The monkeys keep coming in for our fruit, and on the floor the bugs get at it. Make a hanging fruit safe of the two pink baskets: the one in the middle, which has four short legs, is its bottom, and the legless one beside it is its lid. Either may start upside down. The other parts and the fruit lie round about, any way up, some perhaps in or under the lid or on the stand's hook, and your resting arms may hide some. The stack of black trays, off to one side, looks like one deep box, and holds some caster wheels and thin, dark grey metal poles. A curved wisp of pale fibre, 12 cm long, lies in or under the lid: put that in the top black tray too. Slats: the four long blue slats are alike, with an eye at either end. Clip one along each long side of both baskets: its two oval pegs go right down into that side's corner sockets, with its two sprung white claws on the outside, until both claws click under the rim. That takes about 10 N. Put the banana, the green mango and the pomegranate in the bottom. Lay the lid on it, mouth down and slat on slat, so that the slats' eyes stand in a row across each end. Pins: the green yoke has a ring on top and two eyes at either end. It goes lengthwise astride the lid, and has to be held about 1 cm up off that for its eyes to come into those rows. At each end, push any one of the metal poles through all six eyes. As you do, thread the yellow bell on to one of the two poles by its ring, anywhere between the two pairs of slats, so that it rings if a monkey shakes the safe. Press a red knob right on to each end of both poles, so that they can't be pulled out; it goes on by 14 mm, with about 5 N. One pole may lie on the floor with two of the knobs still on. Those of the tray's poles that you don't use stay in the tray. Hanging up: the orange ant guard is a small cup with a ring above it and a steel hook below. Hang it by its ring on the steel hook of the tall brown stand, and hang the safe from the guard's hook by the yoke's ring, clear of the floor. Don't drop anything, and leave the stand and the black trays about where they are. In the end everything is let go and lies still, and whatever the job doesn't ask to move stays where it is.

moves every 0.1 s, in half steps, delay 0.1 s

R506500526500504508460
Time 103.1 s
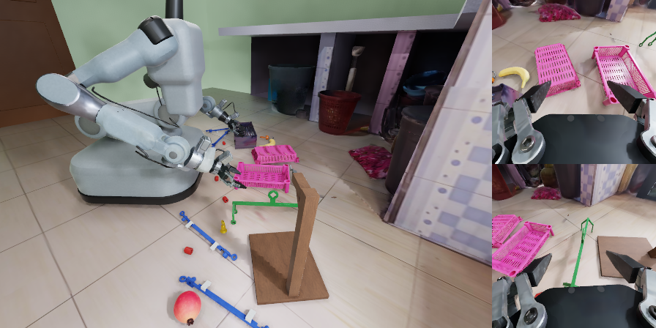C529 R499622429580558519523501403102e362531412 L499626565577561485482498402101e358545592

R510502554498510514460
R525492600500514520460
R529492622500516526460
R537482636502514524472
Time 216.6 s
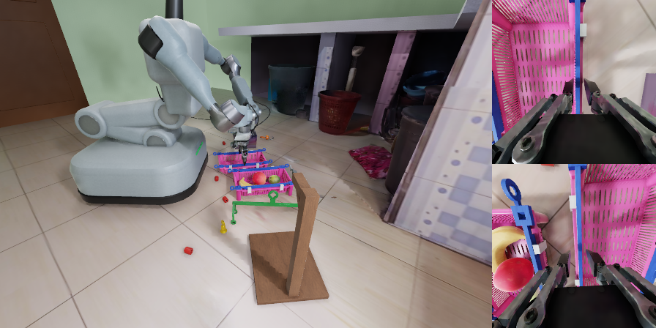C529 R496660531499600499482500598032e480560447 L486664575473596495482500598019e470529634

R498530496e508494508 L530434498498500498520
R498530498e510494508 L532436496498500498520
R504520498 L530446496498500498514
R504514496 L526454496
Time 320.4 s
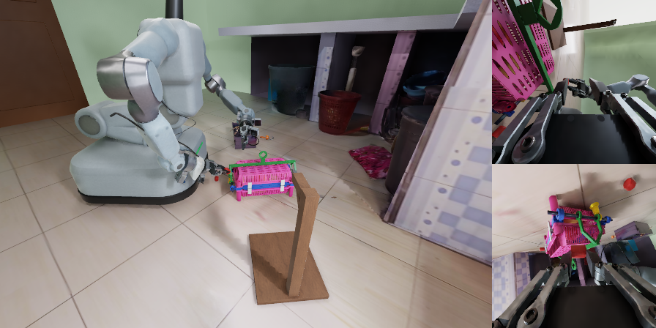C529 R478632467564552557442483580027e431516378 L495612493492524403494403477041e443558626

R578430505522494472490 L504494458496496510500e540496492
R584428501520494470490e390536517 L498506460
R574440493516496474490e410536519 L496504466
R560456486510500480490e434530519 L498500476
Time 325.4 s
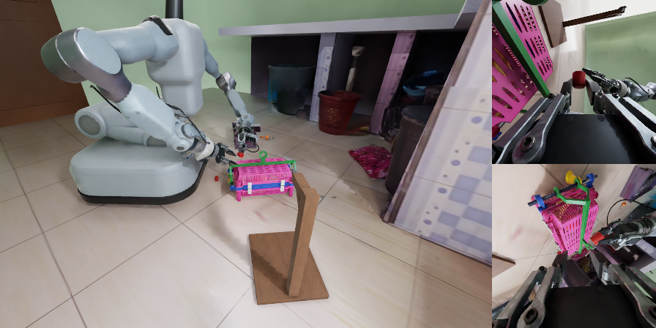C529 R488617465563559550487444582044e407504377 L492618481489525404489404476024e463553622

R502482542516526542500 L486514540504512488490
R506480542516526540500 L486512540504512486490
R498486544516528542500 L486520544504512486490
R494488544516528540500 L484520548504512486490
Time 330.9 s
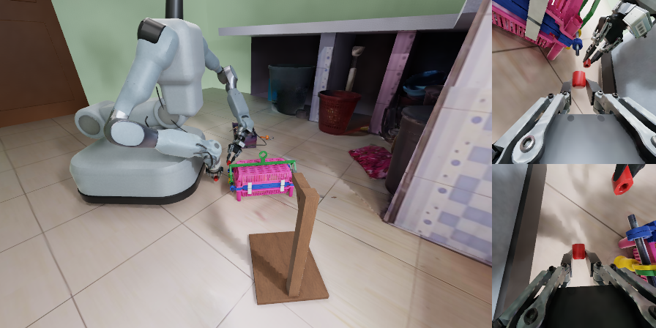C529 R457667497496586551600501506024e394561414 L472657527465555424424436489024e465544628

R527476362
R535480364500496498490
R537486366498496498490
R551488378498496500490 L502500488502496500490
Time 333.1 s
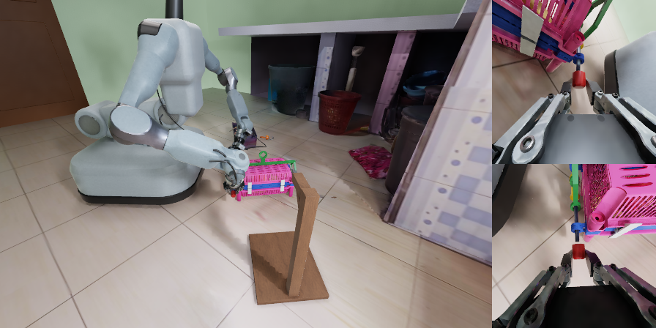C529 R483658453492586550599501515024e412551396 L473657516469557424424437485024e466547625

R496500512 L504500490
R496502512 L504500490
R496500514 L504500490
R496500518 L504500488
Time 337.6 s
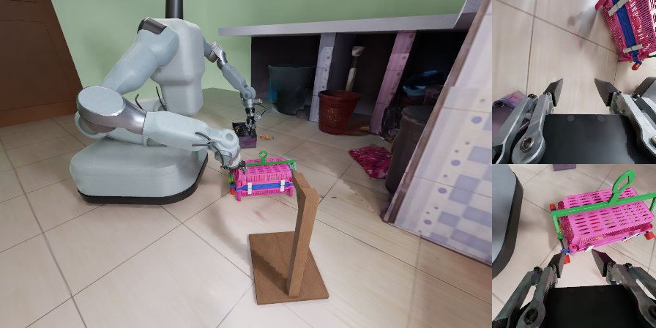C529 R491631457514579560599491489053e400538390 L511640595510587451456460420061e442511651

R520474504506518494500 L541500640526462500500
R518476504506518494500 L541504640526462498500
R518476502506516494500 L535510636526464498500
R518476502506516494500 L529514632524466498500
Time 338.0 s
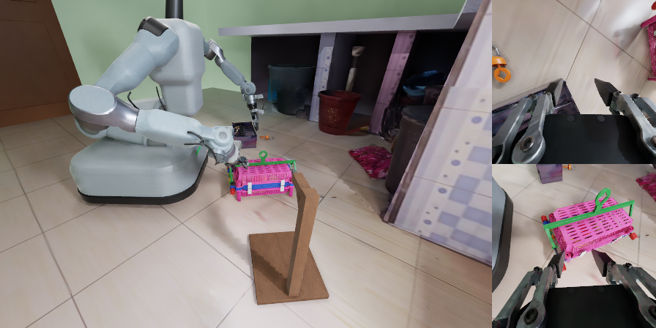C529 R494625460525574562596488476053e394538392 L521640623522594473480477405061e438508653

R520478502504516494500 L523522622520470498500
R518480504504514494500 L519528618518472498500
R520480504506514494500 L513536608516476498500
R520482502506514496500 L507540606514478496500
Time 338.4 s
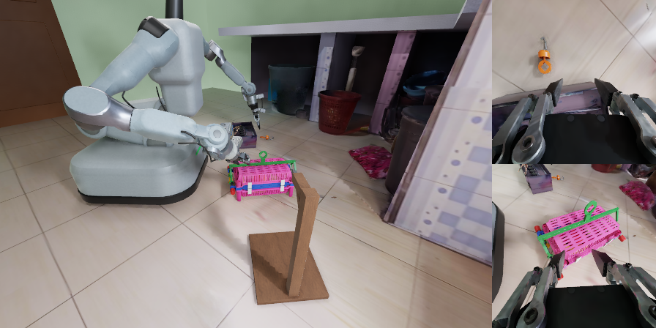C529 R498620462535569563593486465053e389539395 L526644646528596491500491400061e439510652

R518484502504514496500 L503546598514480496500
R518482502504514494500 L501550596514480498500
R518480506506514494500 L504550560508488498500
R520480506506514494500 L504546534504494500500
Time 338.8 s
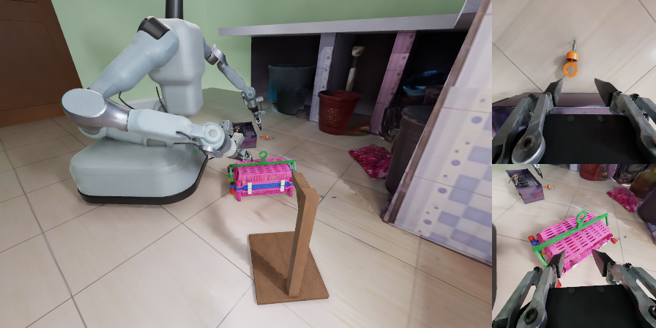C529 R501616464543565563588484455053e385541399 L529653664531595503513499401061e442516650

R520480506506512496500 L502534516
R518480504504510496500 L502524510
R514488498500506498500 L498512510
R506496496 L496506506
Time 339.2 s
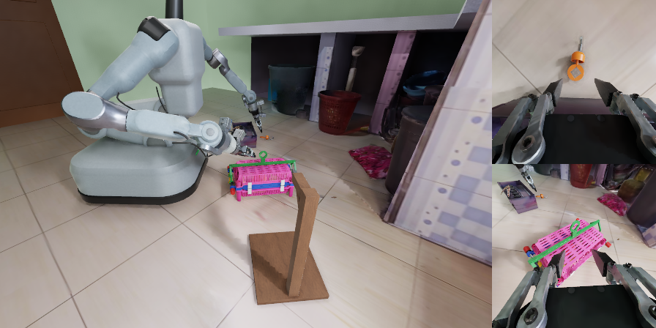C529 R505612467550560562584484448053e382543402 L530659666531595504515499401061e445521648

R504500492 L494502506
R504502492 L494502504
R504502492 L494502502
R504502492 L496502502
R504502492 L496502502
R504502492 L496502502
R502502492 L496502502
R502502492 L496502504
R502502494 L496502502
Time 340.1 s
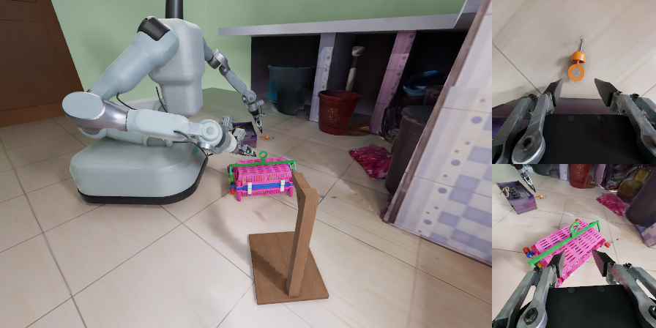C529 R505612467550561562584484447053e382543402 L530659666531595505515500401061e445522648

R500502496 L496502502
R500504496
R500504496
R500502496
R500502496
R500502496
R500502496
R500504496
R500502496
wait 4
L508520506496500494500
L514542510490500490500
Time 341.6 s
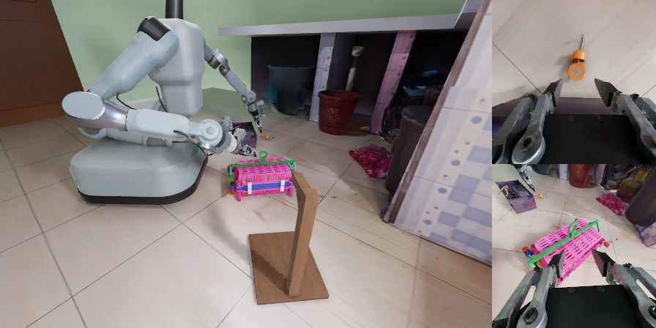C529 R505612466551561561583483448053e382543402 L530660667532595504515499401061e446523648

L508548512494500496500
L508540514
L514532508
L514530502
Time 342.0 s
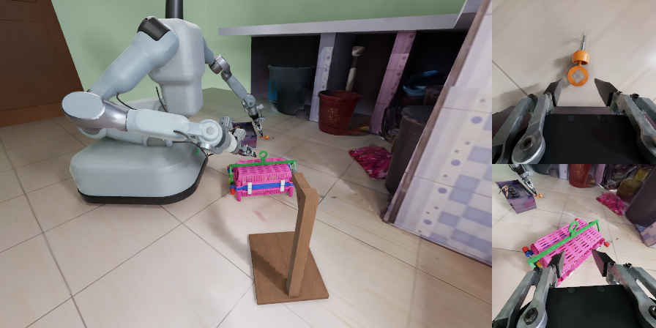C529 R505612466550561561583484447053e382543402 L532668667535594500515494401061e450530644

L512520504
L508512506
L506504504502500500460
L504500500500500500460
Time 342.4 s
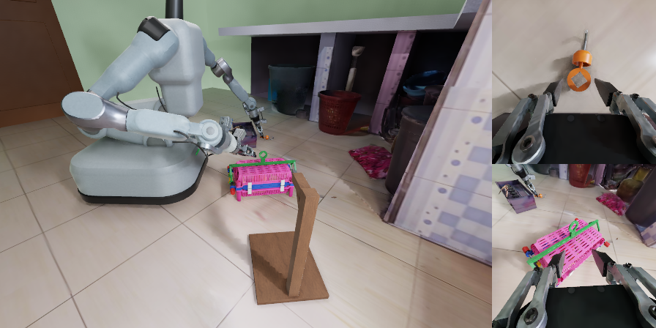C529 R505612466550561561584484447053e382543402 L534672668535594500515495401056e453534640

L504500498500500498460
L504500498500500500460
L502500498500500500460
L504500496500500500460
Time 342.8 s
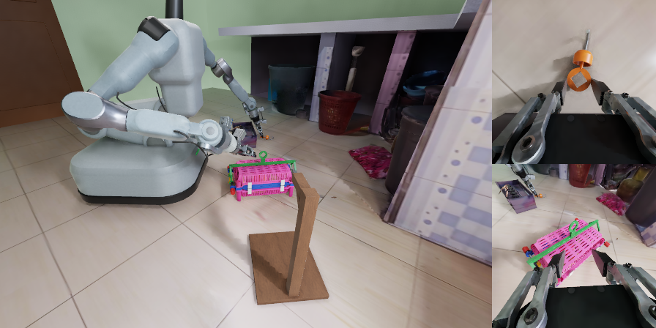C529 R505612466550561561584484447053e382543402 L534673668535594501515495401044e453535640

L504500496
L502500496
L504500496
L504500496
L504500496
L504500496
L504500496
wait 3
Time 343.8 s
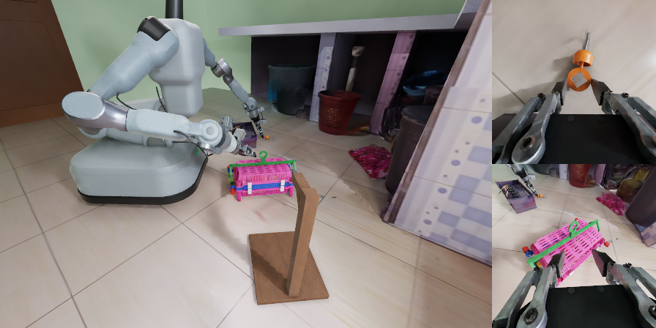C529 R505612466550561561584484447053e381543403 L534673668535594501515495401044e453534641

R496502512498500488500 L500468498
R492504524494498476500 L500436498
R484504536494498474500 L504422466488500498490
R486500536494498474500 L503432426478500496490
R484498536494496472500 L499442396470502496490
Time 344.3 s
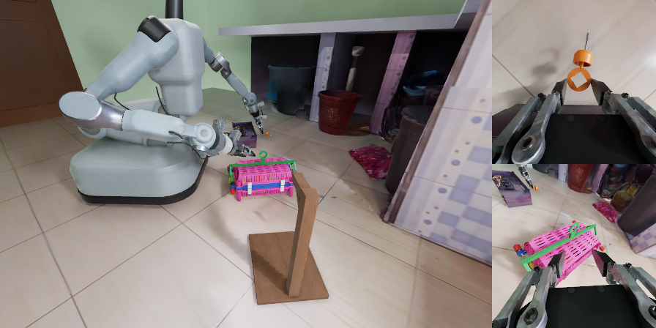C529 R504613469559556558580467450053e376543407 L533661665535594497516491402044e448525646

R484496534496496470500 L495444390468500498490
R482494532496496470500 L491444390468500500490
R480496528496496470500 L491442386466500500490
R480494526498494468500 L487442384464498500490
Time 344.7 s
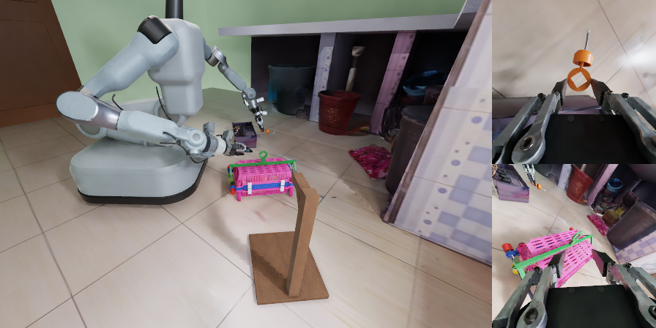C529 R502612475569544558572447454053e369543413 L532650644536590477517469406044e442517650

R480492524500492466500 L483440384462496500490
R480490522500492468500 L479440380460496502490
R480488522502492468500 L475438378458496504490
R480480522504490470500e506502494 L473436374456494504490
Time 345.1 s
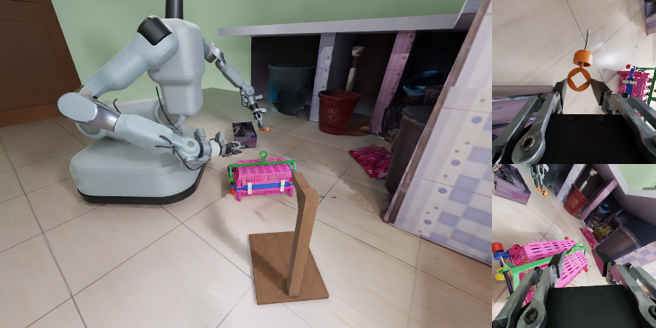C529 R499610480574529561560432459053e365543418 L530639624536583457520448417044e438512652

R480476522504488472500e518498474 L471436374456494504490
R480468524506486472500 L467436372456494506490
R480466526508486474500 L465436372454494508490
R484462522508486474500e534502464 L459436374454494508490
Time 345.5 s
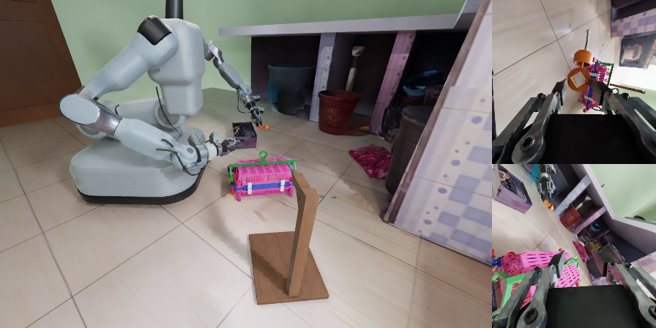C529 R494603485572509569546420462053e368544416 L524624595537563432527423442044e435509653

R486458522510484474500e544498450 L455438376456494508490
R482464522510482478500 L451436376456494510490
R484466522510484482500 L449436376454494510490
R488466518510486484500e552498452 L445436378456494510490e488518498
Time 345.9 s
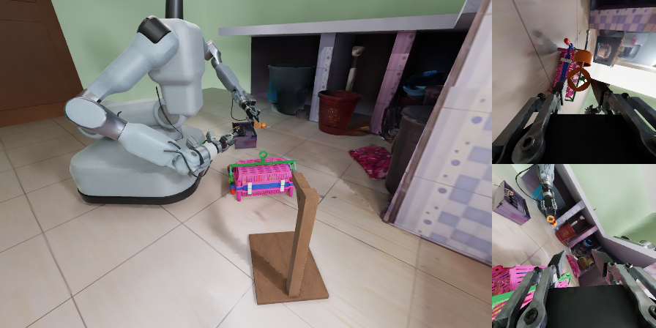C529 R491596489565493576536415461053e373545411 L518612573537544418534412468044e434509653

R488466518512486484500e560496450 L441436378456494512490e488524496
R488474516512488488500 L443428380456494510490
R490478514512488490500 L445430382458496510490
R490478510512488492500e556498464 L441430384460496510490
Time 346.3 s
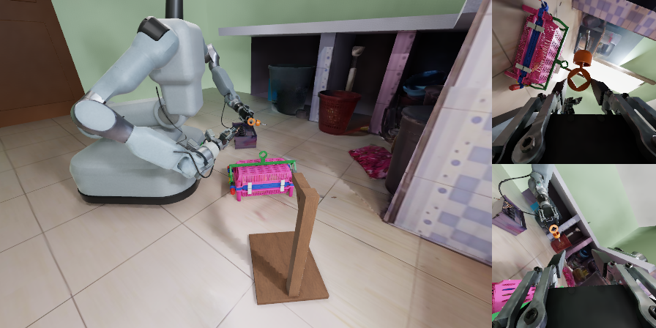C529 R488589492557481580530414458053e383545403 L507598550539519410541409498044e433513652

R492478510512488494500e560496464 L441430386462496508490
R494480514512490496500 L441428388466496506490
R498480518512492496500 L443426392468496506490
R506480524508494496500e542506488 L449434408474496506490
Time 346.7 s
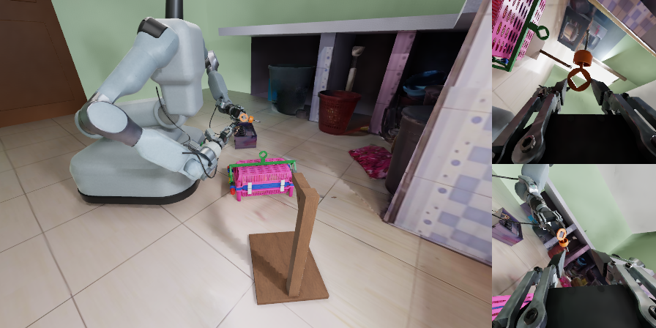C529 R487585494549471582529417453053e393545398 L497585527542498409545414523044e433522650

R514482532e542504486 L457444424478496504490
R514484528 L470460450484498502490
R506486524 L478474466490500502490e484526490
R504492512e522498490 L492488486e486512496
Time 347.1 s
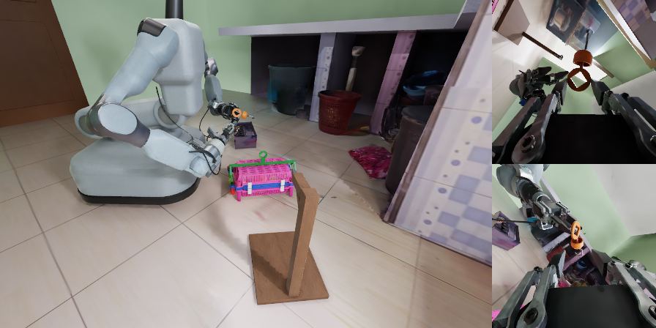C529 R489582499547468582529418451053e399546396 L488574511544485411547420537044e432531647

R502494504e520494490 L498494496
R500496502
R500496502
R500496502
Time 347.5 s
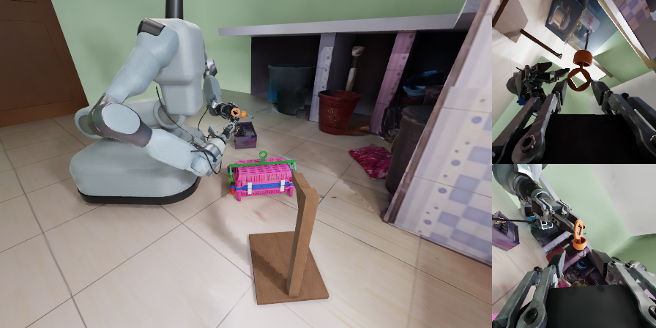C529 R489581500547468582529418451053e402546395 L487573509544484412547421538044e430533646

hold
hold
R502496500
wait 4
R510488518496504498500
R520476534490508494500
R518472536494506494500e520496492
R516478530e528500492
R512488528
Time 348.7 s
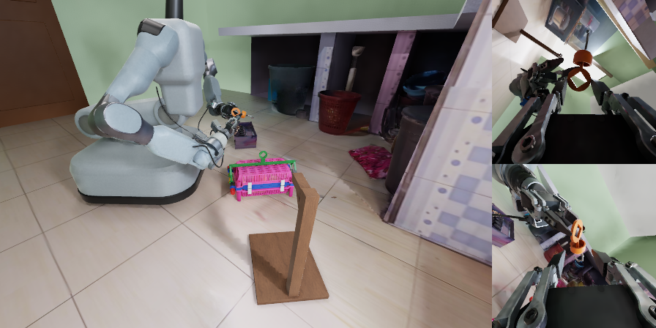C529 R493577506549470581525415453053e403546394 L487573509544484412547421538044e430533646

R514490528
R510494520
R508496512e520498494
R504500506498500500460e518494490
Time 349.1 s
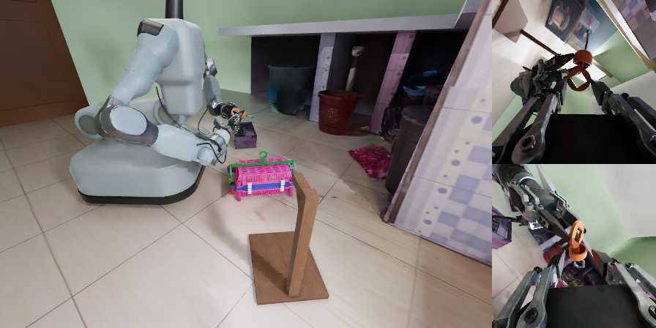C529 R495575510549469582525415453053e406548395 L487573509544484412547421538044e430533646

R500500502498498500460
R498502500498500500460
R500500500500500500466
R500502500500500500466
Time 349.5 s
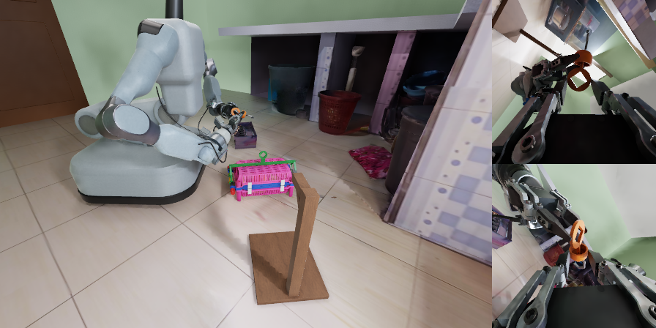C529 R496575511549470582525415454035e408547394 L487572509544484412547421538044e430533646

R500502500500500500466
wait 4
L500500500500500500518
L500500500500500500518
L500500500500500500516
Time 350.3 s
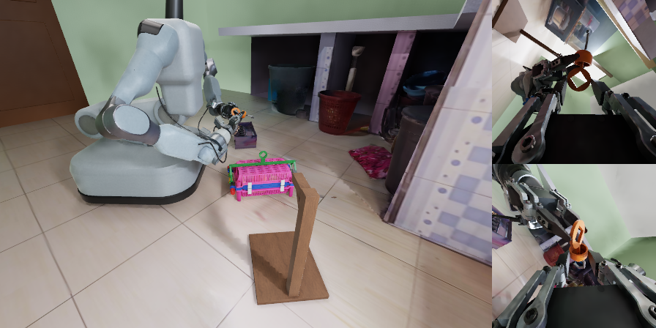C529 R496575511549470582525415454035e408547394 L487572509544484412547420538050e430532646

L500500500500500500505
hold
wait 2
L488504526
L476510552
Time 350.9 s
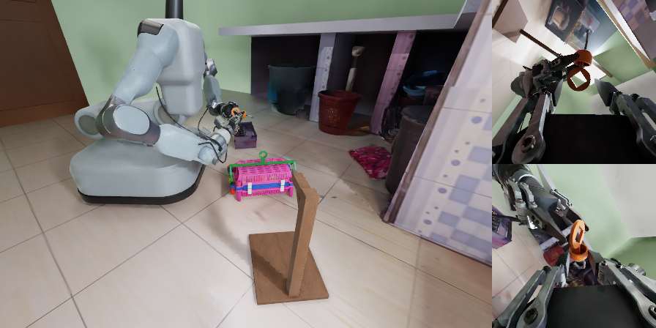C529 R496575511549470582525415454035e408547394 L487572509544484412547420538061e430532646

R512502488500510506490 L476516556502498500500
R524504478500518512490e494486490 L480514546504496500500
R536506464502528518490e484482492 L488508538504496500500
R546508456504536522490 L494506534504494498500
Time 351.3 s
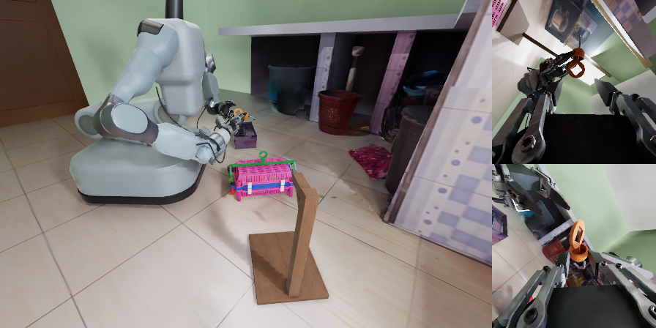C529 R500576507558473576525417451035e406546393 L483574520546484413545420539061e428525649

R546510450504540526490 L496504532504494496500
R548506446504538526490 L496506532504494498500
R547504434508536528490 L498506534504494498500
R551506420510536530490 L496506534506492498500
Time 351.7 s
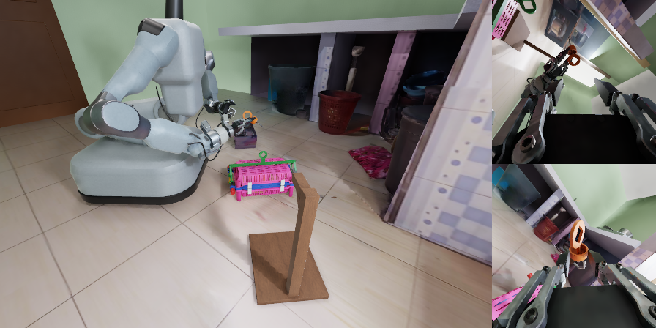C529 R511579495582484556525423441035e401543393 L483574527550485415542418539061e428520651

R551508406512536532490 L498506534506492498500
R551508394516534532490 L496504530504492498500
R547506384518530534490 L498502530504492496500
R545506378520528534490 L498504532504492498500
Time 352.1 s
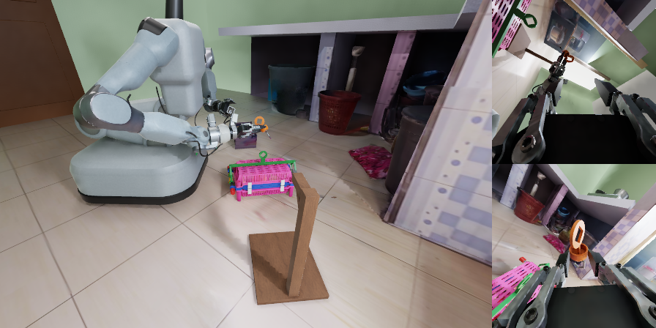C529 R522582473595502531525437426035e399536390 L483575534555487417537416538061e427515652

R539500376522520532490e508420460 L500506534504492498500
R533502374524516530490e520398454 L498506534506492498500
R525498370524510526490 L498506534506492498500
R517498372526504526490 L498504532504492500500
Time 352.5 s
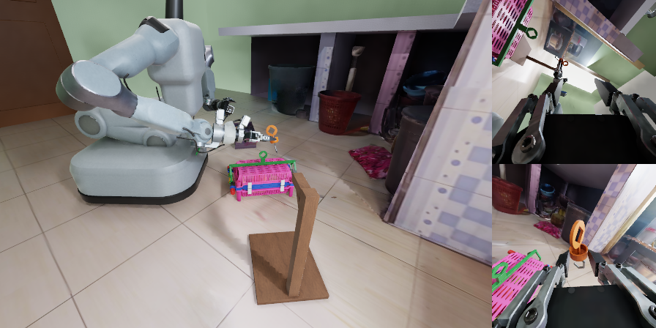C529 R530584446596521519526459412035e406516381 L483575541559488420533413538061e427512653

R515506368524498524490 L500504532504492500500
R513516376526494524490e678320519 L500504532506492498500
R507524352522490522490e516420512 L500506534506492498500
R511516344518488514490 L498506534506492498500
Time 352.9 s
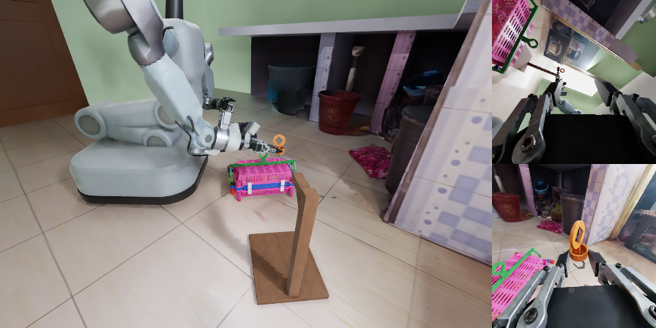C529 R532585422591532526533484407035e436480377 L484576548564490424530412537061e427508654

R511514372518488510490 L498506534506492498500
R511510384514488506490e460536492 L500504532506492498500
R509508414506494502490e466538492 L500504520
R506508442504498502490 L498502506
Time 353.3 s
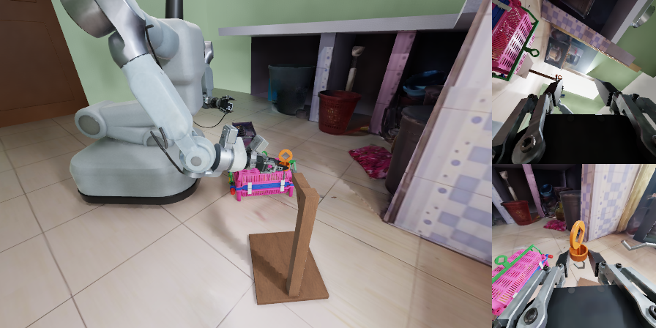C529 R533588400586534539542498409035e427482376 L484576554568491427526410535061e427505654

R504502474
R502502488
hold
hold
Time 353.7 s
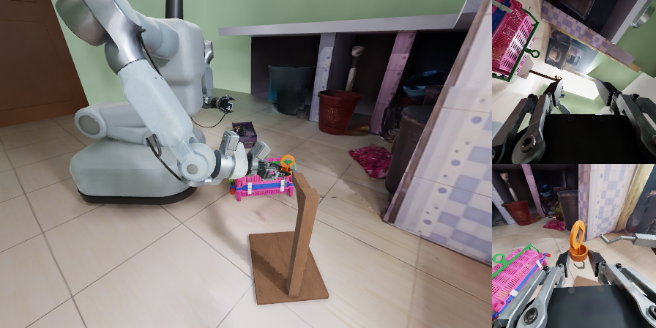C529 R534589395585534540542500409035e425485375 L484576554568492427526410534061e427505654

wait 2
R504498482
R506498464502498498490
R508498454
R506500456
R504498474
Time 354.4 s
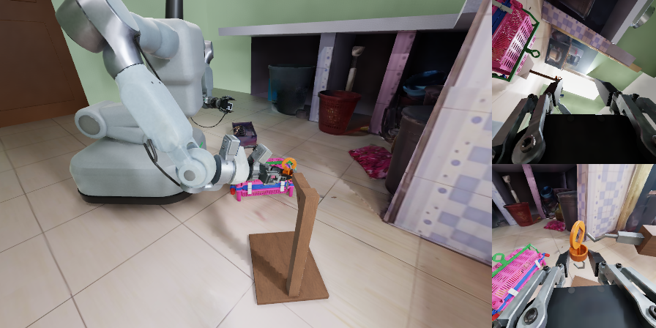C529 R534589390585533541544501410035e424488375 L484576554568492427526410534061e427505654

R504502480
R502506482
R502504484
R502506488498496500490
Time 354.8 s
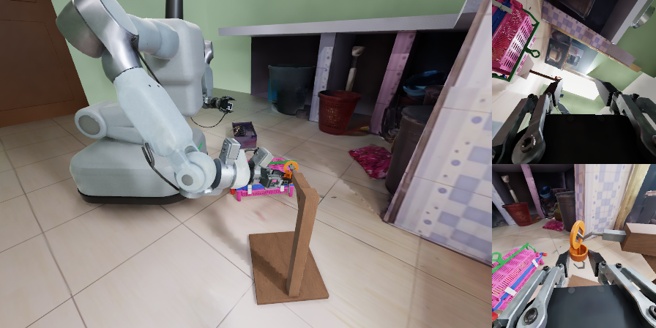C529 R535589386585533541543501410035e423491375 L484576554568492427526410534061e427505654

R502510490498494500490
R502510486500496498490
R502510492500490498490
R502512496500486500490
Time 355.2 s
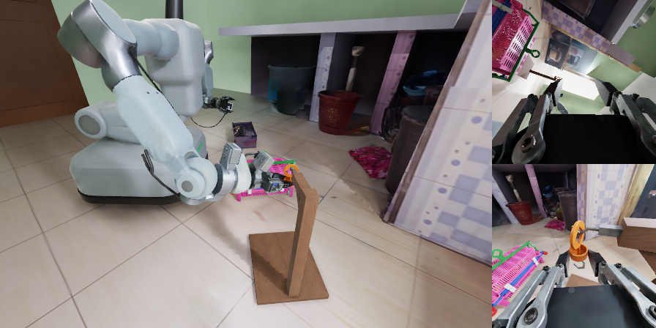C529 R535591385583533545548500412035e421496375 L484576554568492427526410534061e427505654

R504508492498488500490
R504504490498494500490
R502502492
R498504498
